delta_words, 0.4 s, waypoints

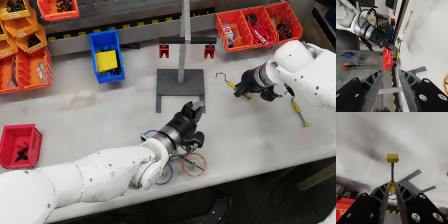R 243 814 541, -29 90 32, -73 0 -68, 11. L 105 742 421, 62 24 75, -8 96 -25, 27. Camera 916, 0 88 47, 100 0 0

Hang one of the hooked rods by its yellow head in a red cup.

R left 33 up 30 near 36 ccw 13 close 11 L right 0 tipaway 0 open 1
